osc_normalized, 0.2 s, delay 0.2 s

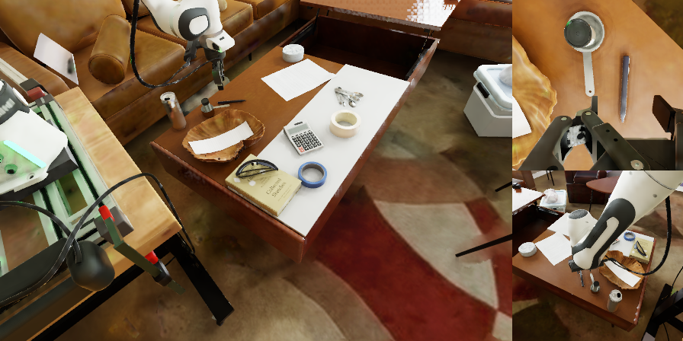R 601 235 101, -1 1 -100, 64 77 0, 64. Camera 149 -591 699, 35 51 -79, 76 -65 -9

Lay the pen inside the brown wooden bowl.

[0.033, -0.002, -0.011, 0.000, 0.000, 0.000, -0.45]
